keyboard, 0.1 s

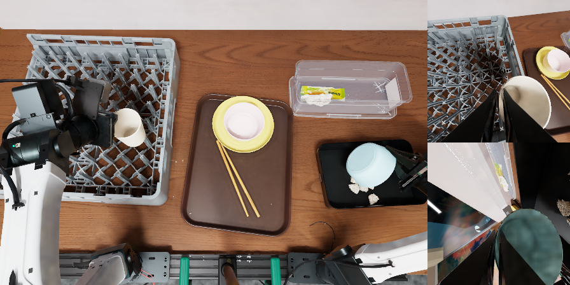R 441 668 214, -63 16 76, -35 81 -46, 6. L -237 576 265, 21 77 60, 97 -7 -24, 9. Camera 791, 0 94 34, 100 1 0

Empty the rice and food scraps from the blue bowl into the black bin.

R> x6 L> x9
